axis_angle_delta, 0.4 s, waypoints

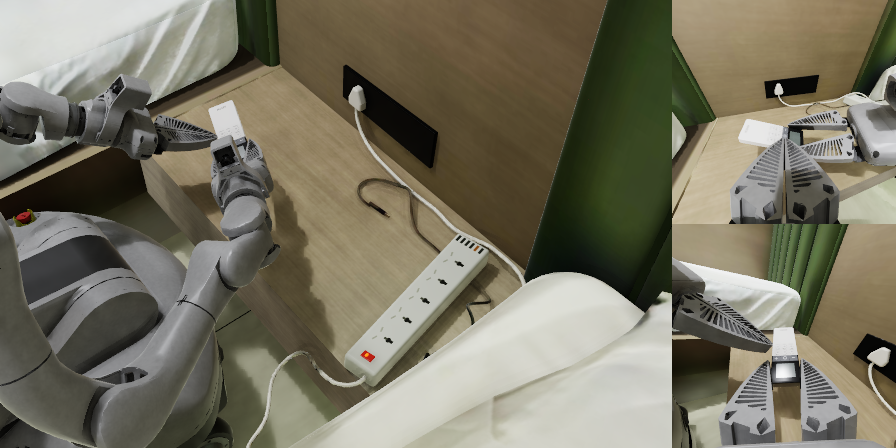R 516 58 94, 44 82 -36, 90 -37 25, 52. L 482 91 122, 84 -24 -48, -28 -96 -1, 0. Camera -16 -902 1125, 41 51 -75, 78 -62 0

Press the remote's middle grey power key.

right position: 0.0 0.1 0.2; rotation: 0.44 -0.89 0.14 0.3; gripper: 1.2
left position: 1.5 -0.8 0.4; rotation: -0.68 -0.72 0.11 0.3
